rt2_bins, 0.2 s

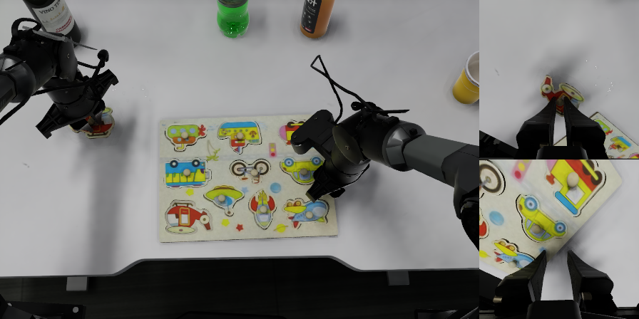R 255 -161 18, 1 0 -100, 67 -74 0, 34. L 351 257 54, -1 -1 -100, 69 -73 0, 12. Camera 5 1 853, 32 0 -95, 0 -100 0

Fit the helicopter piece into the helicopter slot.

0 128 128 128 128 128 129 167 116 106 129 128 130 45 255
